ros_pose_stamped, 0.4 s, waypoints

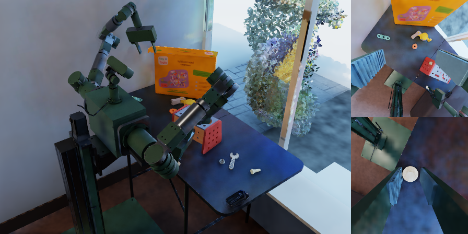R 263 -116 43, -12 23 -97, 89 46 0, 30. L 416 388 425, 30 1 -95, 61 -77 18, 86. Camera -584 -1270 1287, 48 67 -56, 81 -59 0
right_pose: {position: {x: 0.2631, y: -0.1158, z: 0.0431}, orientation: {x: -0.516, y: -0.847, z: -0.067, w: 0.113}}
right_gripper: {position: 0.0304}
left_pose: {position: {x: 0.4162, y: 0.3881, z: 0.4247}, orientation: {x: 0.930, y: 0.334, z: 0.147, w: 0.046}}
left_gripper: {position: 0.0859}

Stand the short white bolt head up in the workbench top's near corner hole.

right_pose: {position: {x: 0.2631, y: -0.1157, z: 0.0421}, orientation: {x: -0.516, y: -0.846, z: -0.067, w: 0.113}}
right_gripper: {position: 0.0235}
left_pose: {position: {x: 0.4162, y: 0.3881, z: 0.4247}, orientation: {x: 0.930, y: 0.334, z: 0.146, w: 0.046}}
